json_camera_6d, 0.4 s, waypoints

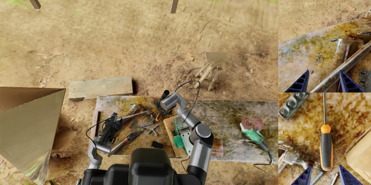R 177 153 1285, -5 30 95, 85 51 -12, 44. L -153 180 1206, 26 -50 83, 94 33 -9, 49. Camera 1327, 1 -43 -91
{"right": {"position": [0.177, 0.153, 1.285], "rotation": [0.522, -0.805, 0.280, 0.851, 0.511, -0.117], "gripper": 0.044}, "left": {"position": [-0.153, 0.180, 1.206], "rotation": [0.232, -0.797, -0.558, 0.938, 0.334, -0.087], "gripper": 0.049}}

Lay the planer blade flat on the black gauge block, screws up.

{"right": {"position": [0.176, 0.154, 1.285], "rotation": [0.522, -0.805, 0.284, 0.852, 0.511, -0.117], "gripper": 0.044}, "left": {"position": [-0.084, 0.237, 1.250], "rotation": [0.486, -0.848, -0.212, 0.826, 0.525, -0.204], "gripper": 0.048}}
